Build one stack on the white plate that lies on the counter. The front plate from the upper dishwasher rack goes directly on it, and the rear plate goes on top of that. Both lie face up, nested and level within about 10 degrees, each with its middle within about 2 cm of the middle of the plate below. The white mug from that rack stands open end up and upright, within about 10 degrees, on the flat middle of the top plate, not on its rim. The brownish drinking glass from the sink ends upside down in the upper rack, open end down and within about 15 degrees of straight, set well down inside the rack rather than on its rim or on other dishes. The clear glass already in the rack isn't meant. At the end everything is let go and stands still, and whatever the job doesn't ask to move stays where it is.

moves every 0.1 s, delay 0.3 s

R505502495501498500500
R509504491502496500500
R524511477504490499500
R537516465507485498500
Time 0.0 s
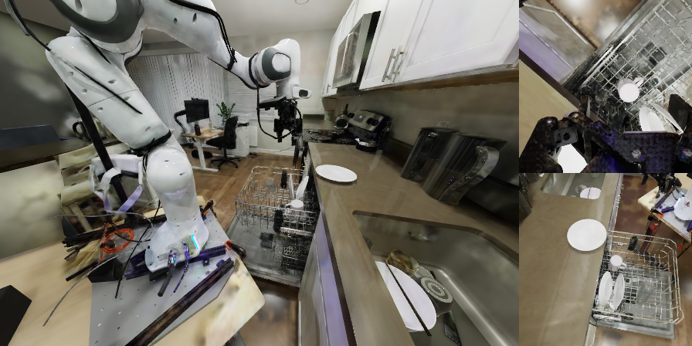C526 R527541401506599491448510585088e421460345

R550523451510479498500
R558527442511475498500
R562529439512473498500
R564530440513472497500
R566529441513472497500
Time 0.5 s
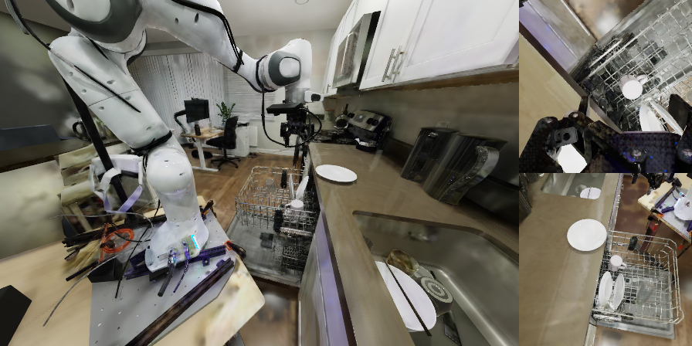C526 R538545391508600498435506576088e424460344

R569527442512472497500
R573526442511472496500
R576527441511471496500
R577528440510471496500
R577529440510470497500
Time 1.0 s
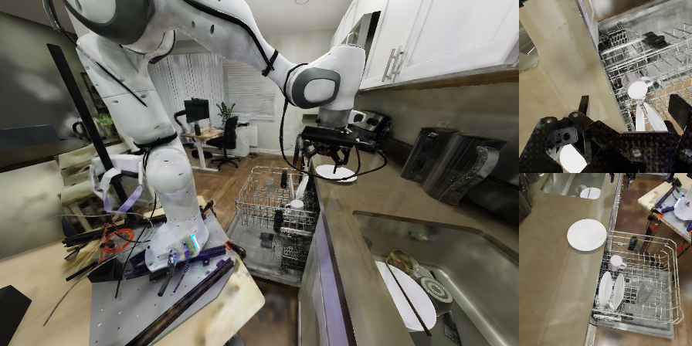C526 R558556367507598518413497550088e438461345

R575531442509470498500
R573534445509470498500
R564542456509473499500
R556550467509475499500
R544560481508479499500
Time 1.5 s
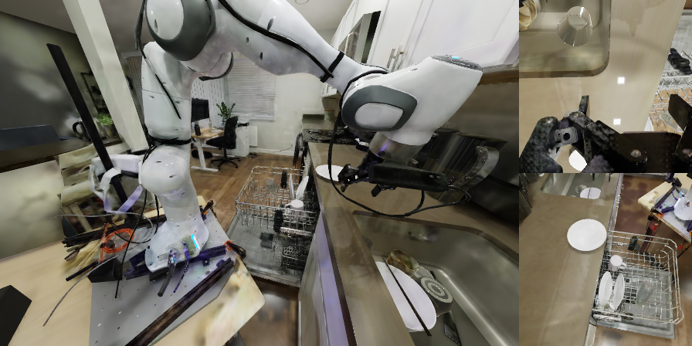C526 R581566344503594534402497518088e467470352

R534566491508481499500
R526563498508484499500
R521557501507486499500
R517540501506489498500
R515525501506492498500
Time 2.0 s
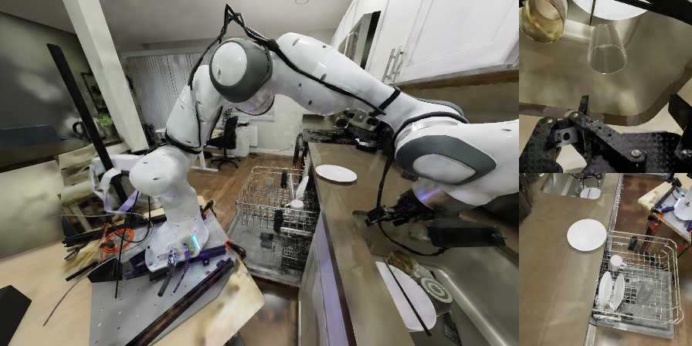C526 R595587333494591541400497491088e492490347

R512508501505495498500
R509498501505497498500
R507493502504498499500
R505492503504499499500
R504494503504499499500
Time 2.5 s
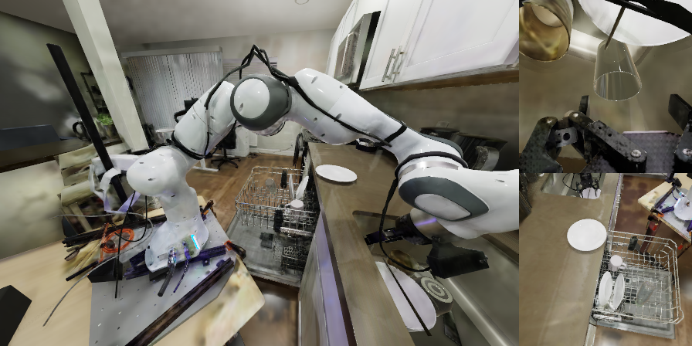C526 R599603332490590543402498481088e500503344

R503496503504499499500
R502497502503499499500
R502498500
hold
hold
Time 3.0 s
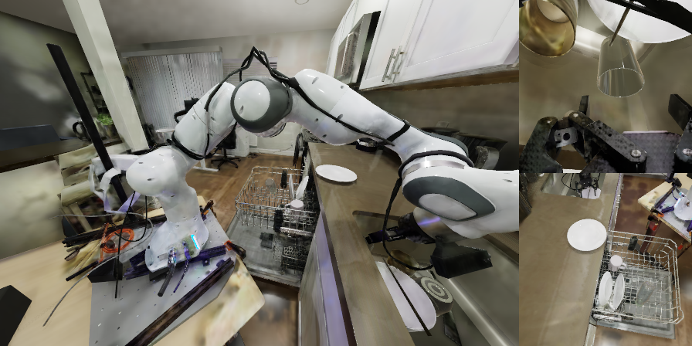C526 R600602333490589545402500480088e501504343

hold
hold
hold
hold
hold
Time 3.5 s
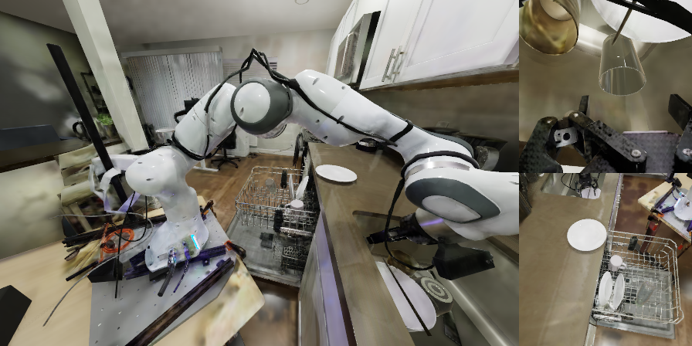C526 R601601333490588546402500479088e501504342

R499504501500500501494
R498507502500500501494
R497518505501500501500
R497527507502500501500
R497536510503500500500
R497543511503501500500
R498542510
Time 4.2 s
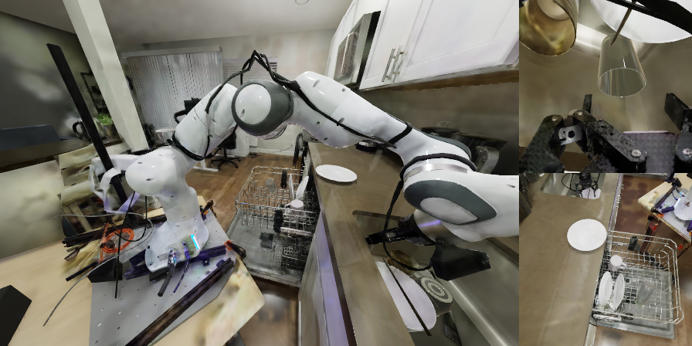C526 R600604334489588547402499479082e501505342

R499539509502501499500
R499531509
R500525509
R501520507499502498500
R501517507499502498500
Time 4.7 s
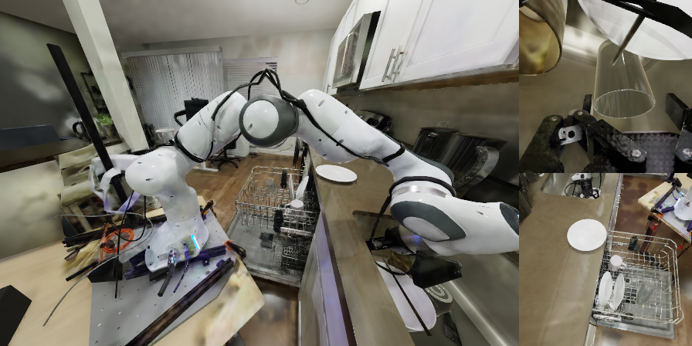C526 R598617338487585551403498478082e504511342

R500513505499502498500
R500510503498501498500
R500507501498501498500
R500505500498501498500
R500504499498501498500
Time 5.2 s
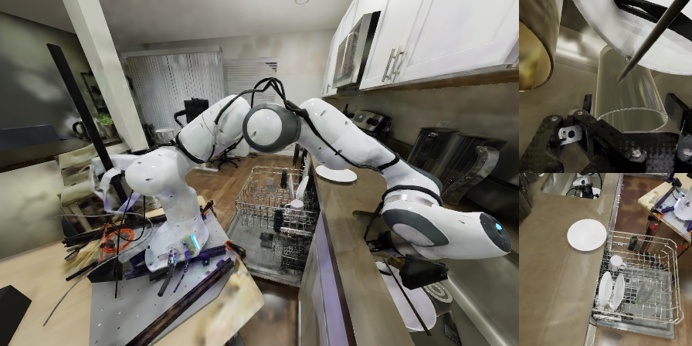C526 R598624342487585552402498478082e505514342

R500504499498501498500
R500504499498501498460
R499503500498501498460
R498500501499501499460
R498499501499501499460
R498499501500500500460
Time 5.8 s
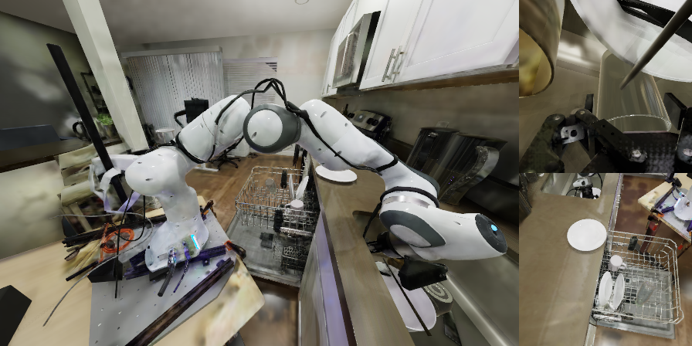C526 R598625342488585551402499479076e505514343

R498499501500500500460
R498499500
hold
R499496499
R500492498
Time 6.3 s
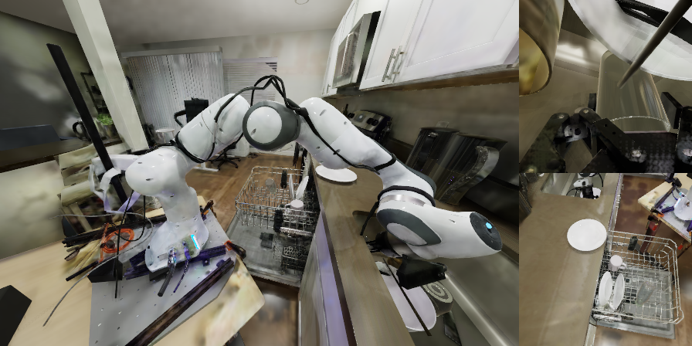C526 R598625342489586550402500479073e505513343

R501480496
R502469494
R502450491
R500436488
R497421486
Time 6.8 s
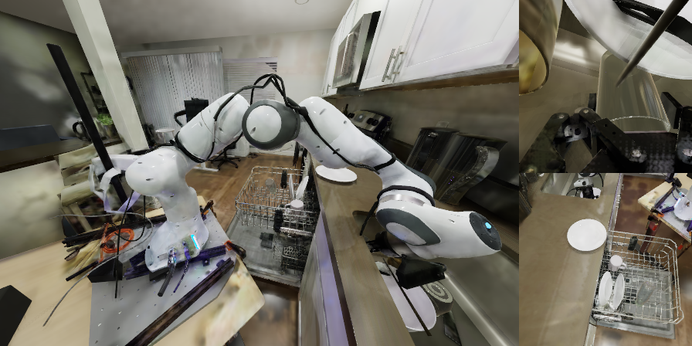C526 R598625342490586550402500479073e504511343

R495411484500500503490
R495405484500500504490
R495403484500500504490
R496410484499500504490
R497418484498501504490
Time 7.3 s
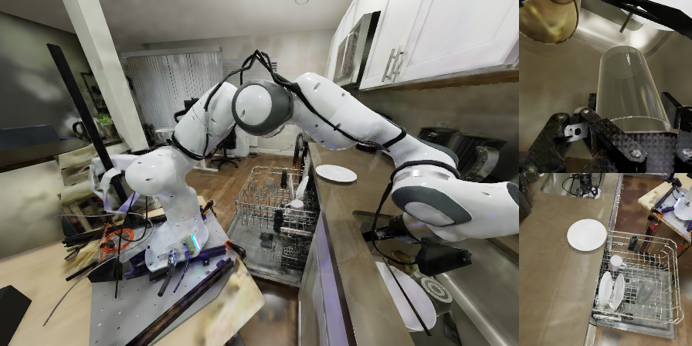C526 R600603339492586551402504479073e500503342

R497439486498501505490
R497456488498501505490
R497476490498500505490
R497488491498500505490
R497494492498500505490
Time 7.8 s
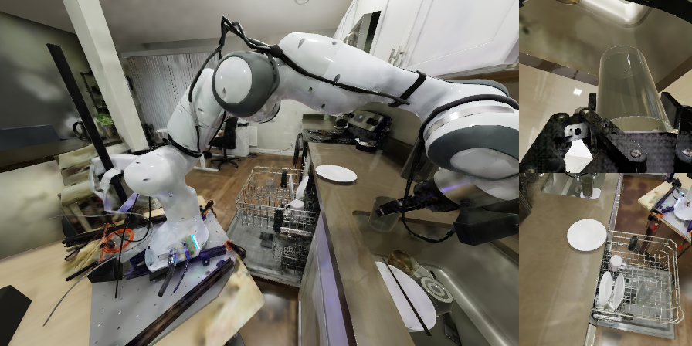C526 R600573336493585552402505479073e494494340

R498495493498500505490
R498495493498500505490
R499495492498500505490
R501495493498500503490
R504494495
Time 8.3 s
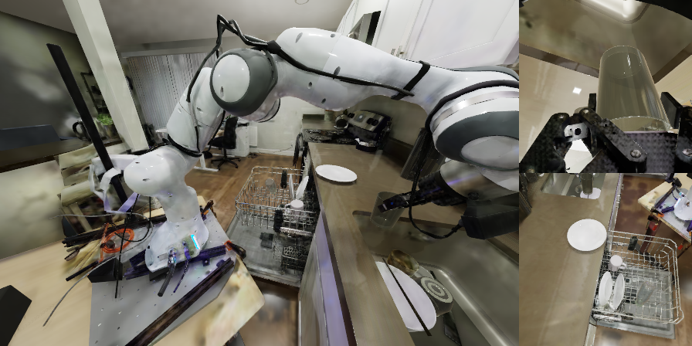C526 R600570336492585552402504479073e494494339

R506493498
R506492501
R504493502
R502496502
hold
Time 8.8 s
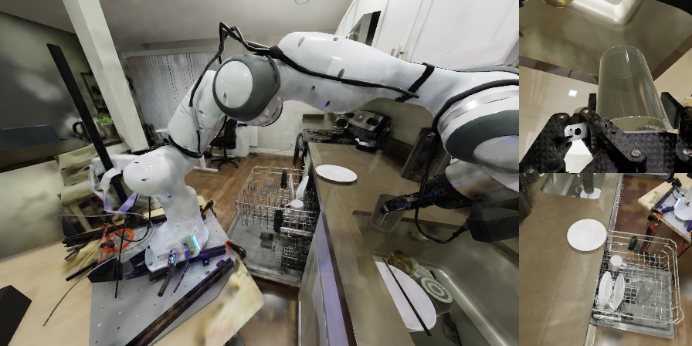C526 R599570333488585551402499479073e495496338

hold
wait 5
R497499501496501500490
R494498501492502500490
R488494503480505500490
R483489505469508499490
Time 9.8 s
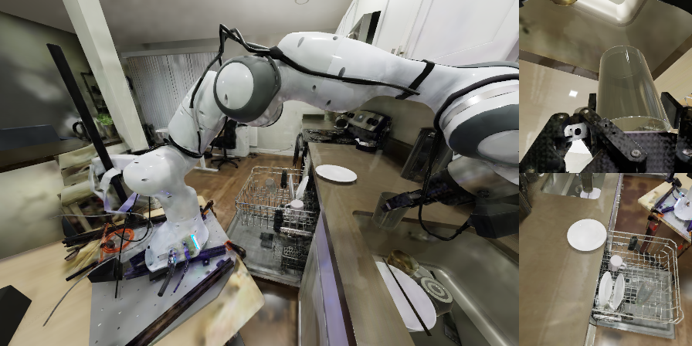C526 R600569334489586550402500479073e495496339

R474482508458511499490
R466476511451512498490
R459477512448513497490
R456482510448513497490
R453497508448512496490
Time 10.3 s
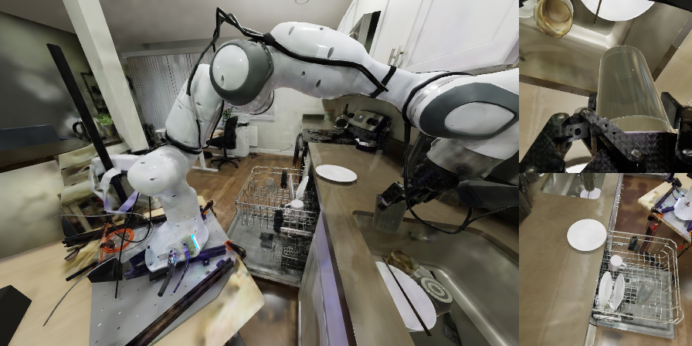C526 R597568333488597520401491487073e490488348

R454510504448512496490
R455524503450511496490
R457532503452510496490
R464531500460509497490
R473528496467508497490
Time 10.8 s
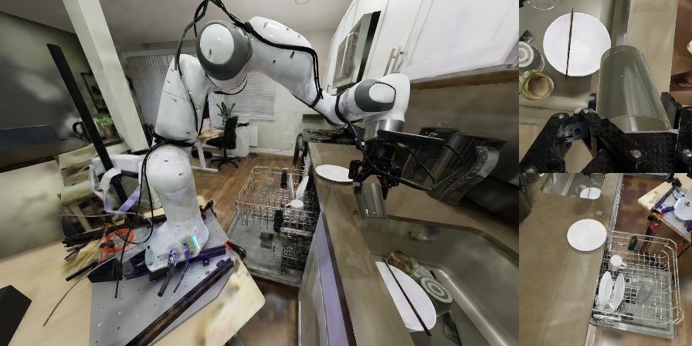C526 R582564338486587454401489510073e475477367

R486520493478505498490
R495513490487503498490
R500504490493502498490
R501502493497502498490
R501502494498501498490
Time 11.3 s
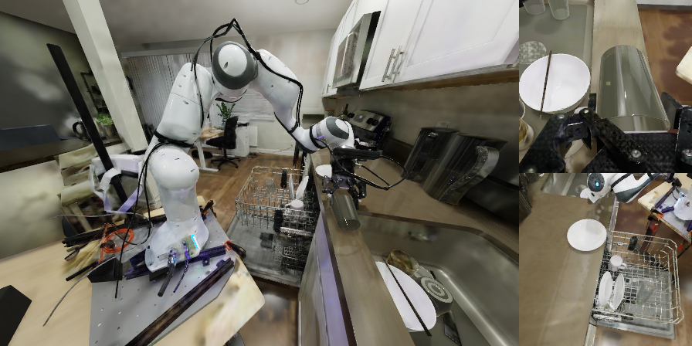C526 R569578341481559421402497521073e476482380

R501502496
R501502496
R501502496
R501502497
R501502497
R501502499
R501502500
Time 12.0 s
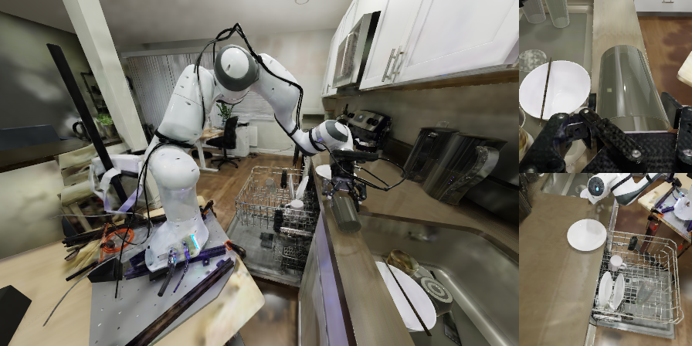C526 R569578340481558421403499523073e476483381

R501502501
R501503501
R501503501
R501503500
R501502501501500500514
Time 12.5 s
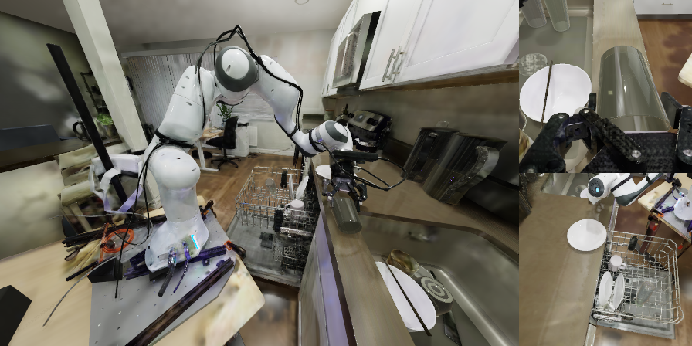C526 R569578339481557420403500523073e476483382

R500502501501500500513
R500503500505500499513
R499502500509500498507
R498501499520501496500
R496499498532501494500
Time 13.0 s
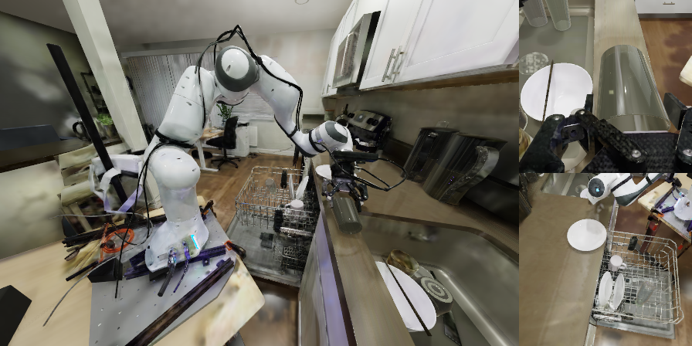C526 R570578339482557420402500522083e476483381

R494497497544501492500
R491493496553500490500
R489491497557499488500
R487491500559498487500
R487491504558497487500
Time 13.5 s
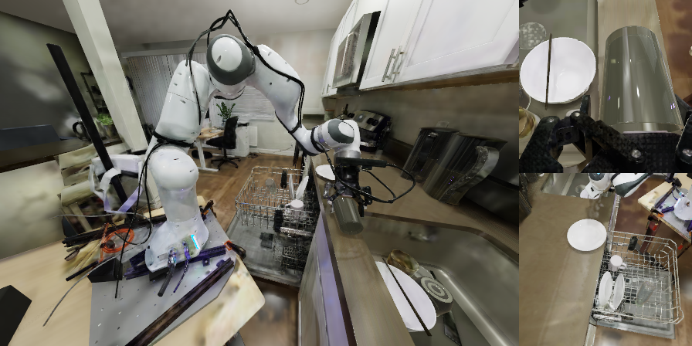C526 R572584338486578438403501523086e473478374

R489491507556497486500
R493490507554496485500
R497490506553496485500
R499489506552496484500
R501487506552495484500
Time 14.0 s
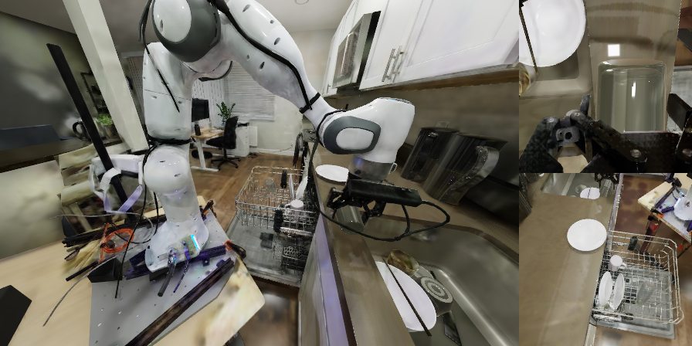C526 R569584334500600506404498526086e464468354

R504487506549495485500
R509487505545495485500
R513488505535494487500
R515488506526494489500
R515487508516494491500
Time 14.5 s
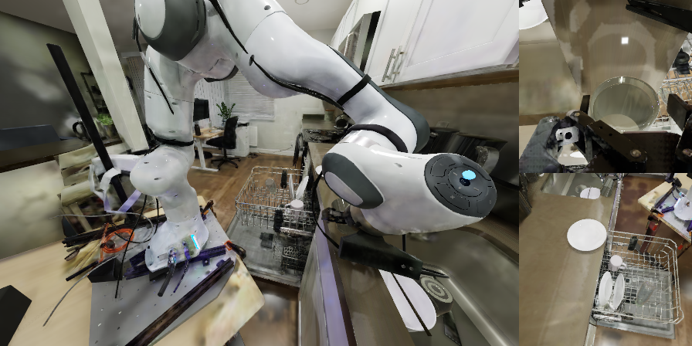C526 R565584333516576564404496528086e468470344

R515484510510494492500
R513482510506495493500
R511482510505495494500
R509482508505496494500
R508483507505496494500
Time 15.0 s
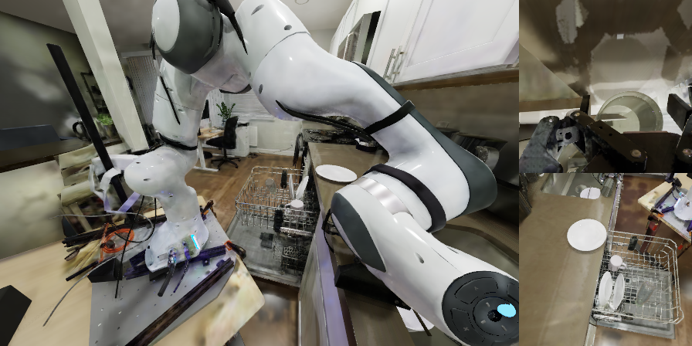C526 R566586332519557580404496526086e476477338

R507485505504497495500
R504491502503498496500
R502496501
hold
hold
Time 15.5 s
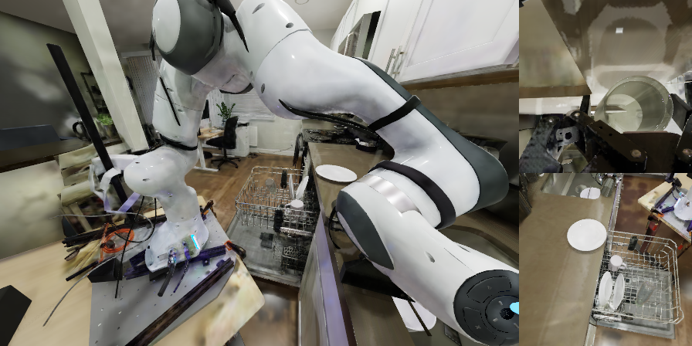C526 R568582334519554582403499523086e477477337

hold
hold
hold
hold
hold
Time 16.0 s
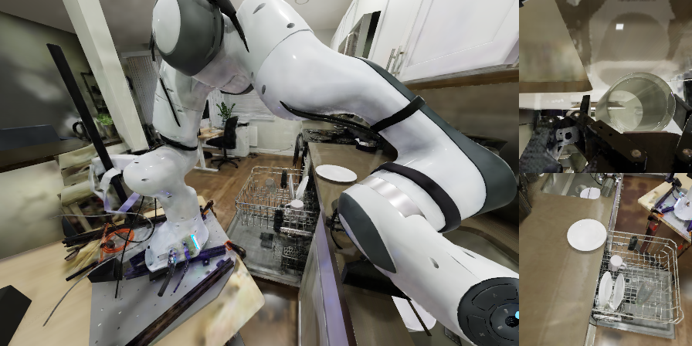C526 R568581334519552583403500523086e477477337

R500499500499500501460
R500499500499500501460
R500499500499500501460
R499499500499500501460
R499495501499500501460
R499492501499500501460
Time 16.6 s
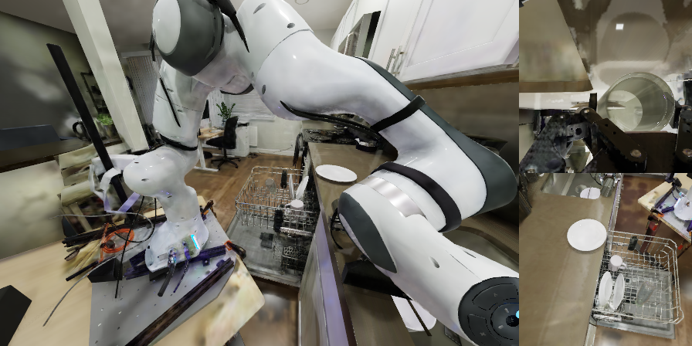C526 R568581334519552583403501523070e477477337

R498480503499500501460
R497469505
R496460508
R494454509
R493460508
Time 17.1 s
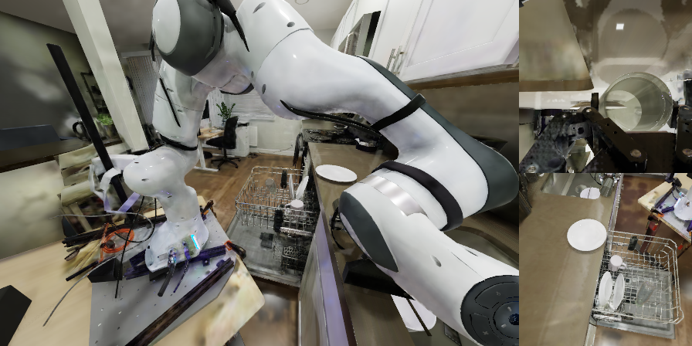C526 R569580334520552583403501523069e476477337

R491469506
R490481505
R489490504
R489495504
R490496503
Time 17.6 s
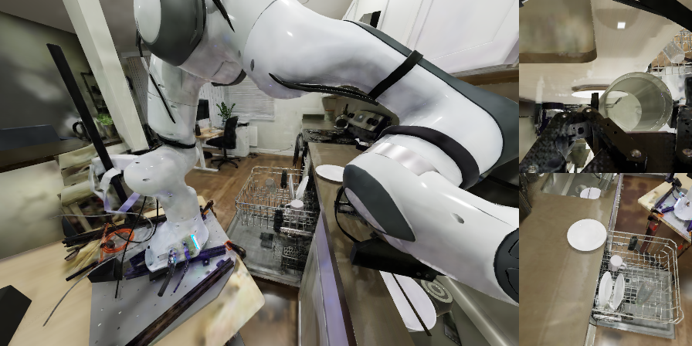C526 R570568336520553582403502523069e471473338

R490496503
R491495503
R492495503
R494495502
R496496501
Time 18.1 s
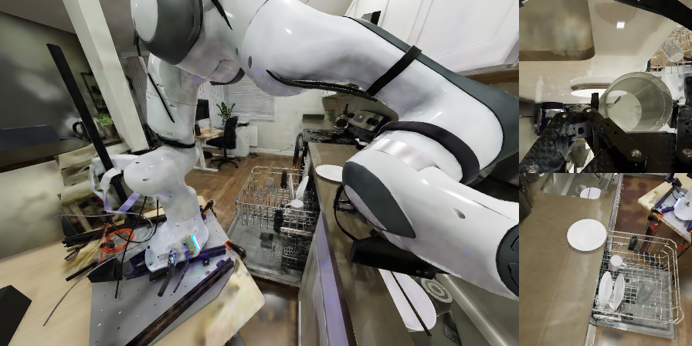C526 R569567336520553582403501523069e470472338

R498498500
hold
hold
R501502500
R502502500
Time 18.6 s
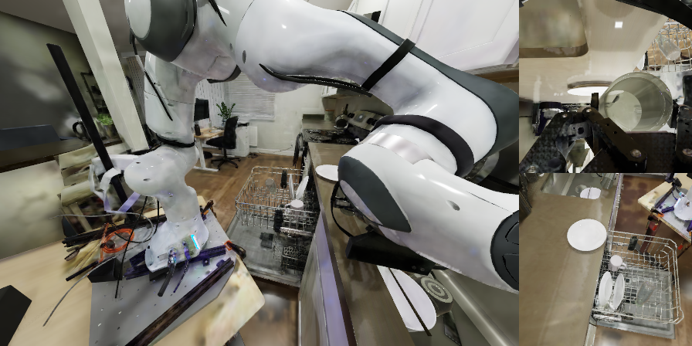C526 R567566337519553582403500523069e468471339

R502502499
R502502499
R502502499
R502502499
R502502499
R502502499
R502502499
R502501499
R502501499
R502500499
R502500499
R502500499
R502500499
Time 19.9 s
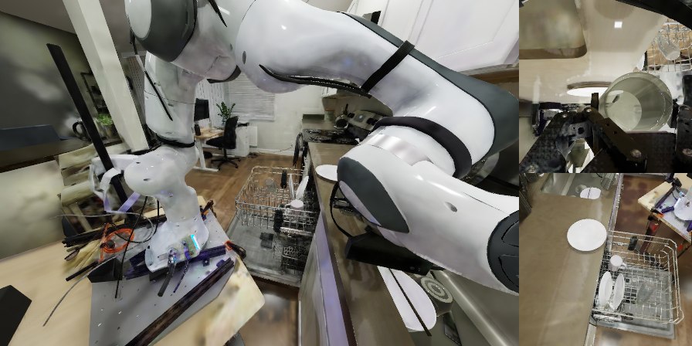C526 R567566337519553583403500523069e468471339

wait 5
R496500506498500500490
R493500511496500501490
R482501529488500503490
R471501545481500505490
R457498565474500506490
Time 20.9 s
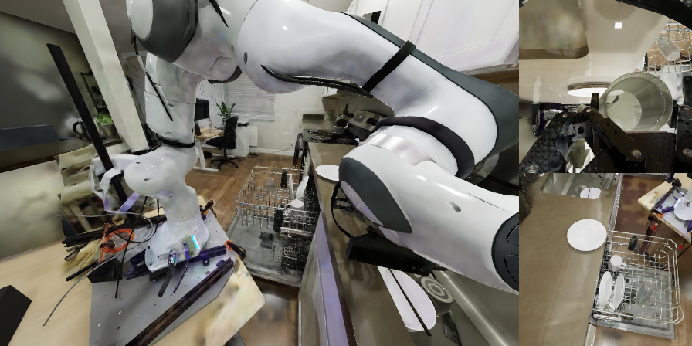C526 R568566337519554582403500522069e467471339

R446494578471500506490
R439492583469500506490
R435493582468501505490
R434496578467501505490
R436499574467501504490
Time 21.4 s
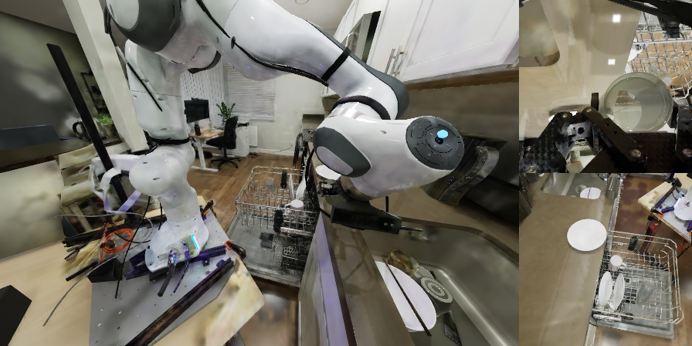C526 R560569354511575565402497520069e454464345

R439507569468501504490
R444514565469502503490
R448525560470502502490
R451533558471501502490
R454539557472501502490
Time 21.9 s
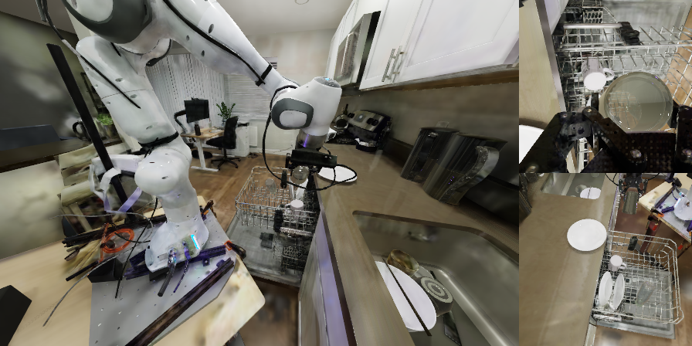C526 R538569385499596529402494519069e431460349

R455543557473500503490
R456545558473500505490
R458544560473500506490
R461543563474500506490
R462543565474500507490
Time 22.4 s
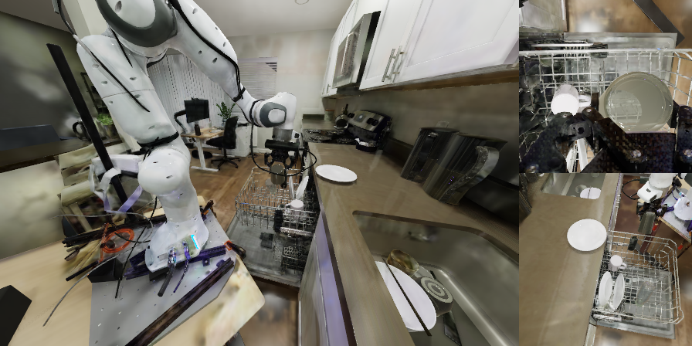C526 R516583411494599490402496520069e434461358

R467548560476501506490
R471552556477501506490
R480559544481501505490
R486565535485501504490
R492567526488501502490
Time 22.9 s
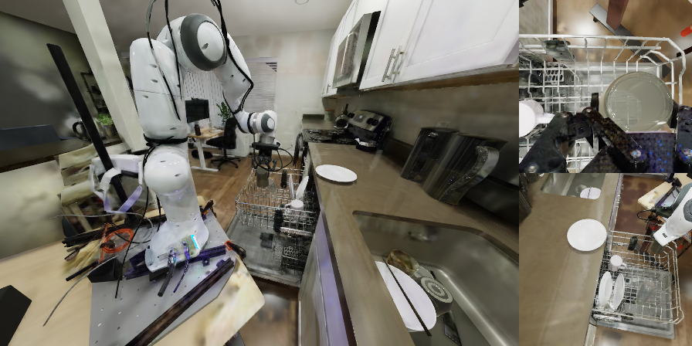C526 R500597430488592463402495520069e452467372

R495566519490500501490
R498561513492500500490
R499556510494500500490
R501551507496500499490
R503548506
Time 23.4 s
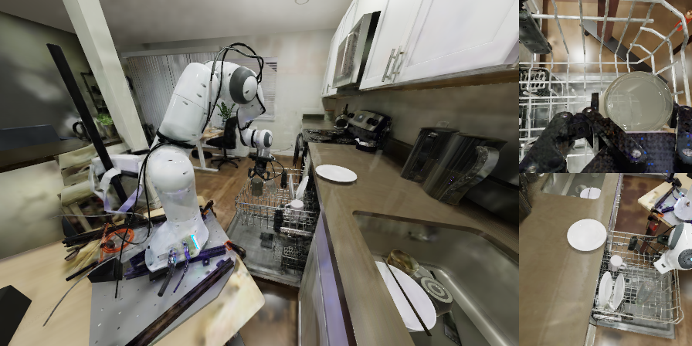C526 R494621441482584449403493522069e471484390

R504545506
R503544505500499497490
R502540505500499497490
R502537505500498497490
R502530505500498497490
